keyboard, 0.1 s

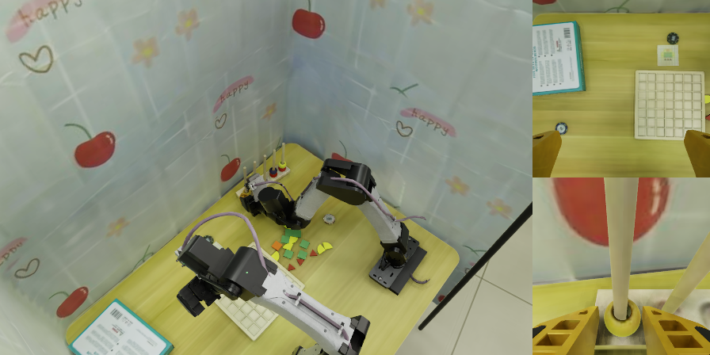R -62 1173 817, -60 35 72, 77 0 64, 32. L -134 891 378, -37 87 32, 66 1 75, 94. Camera 1211, 0 80 60, 100 0 0

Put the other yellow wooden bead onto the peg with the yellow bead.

R> d7 r3 s6
